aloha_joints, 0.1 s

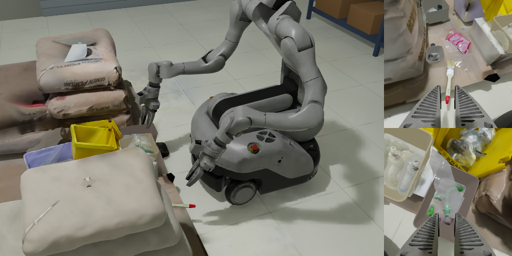R joints -34 -7 -7 -84 -64 -72 70, 528 -298 114, 25 -1 -97, 37 -92 11, 37. L joints 61 40 8 -117 -52 62 17, 466 240 133, 51 -14 -85, -27 -96 0, 33. Camera 910 1481 1320, -29 -77 -56, -94 35 0
[1.073, 0.702, 0.143, -2.051, -0.900, 1.084, 0.301, 0.27, -0.597, -0.129, -0.117, -1.457, -1.122, -1.257, 1.226, 0.31]

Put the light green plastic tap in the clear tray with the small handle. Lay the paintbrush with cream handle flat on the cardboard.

[1.073, 0.702, 0.143, -2.051, -0.900, 1.084, 0.301, 0.28, -0.752, -0.195, -0.097, -1.761, -1.146, -1.291, 1.319, 0.32]
